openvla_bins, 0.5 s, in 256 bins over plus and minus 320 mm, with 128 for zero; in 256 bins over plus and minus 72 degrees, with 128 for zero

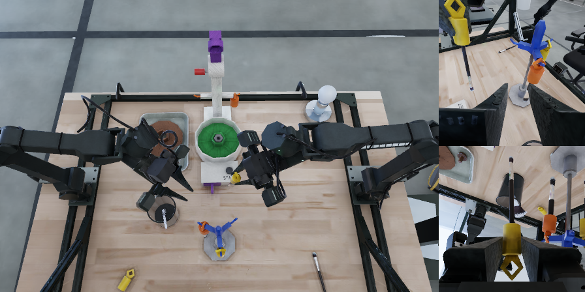R 45 81 792, -75 41 51, 36 91 -20, 22. L -85 122 802, 77 60 24, -50 79 -36, 24. Camera 1020, -1 -42 -91

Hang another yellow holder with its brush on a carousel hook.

133 147 132 128 144 110 0 128 128 128 128 128 128 78
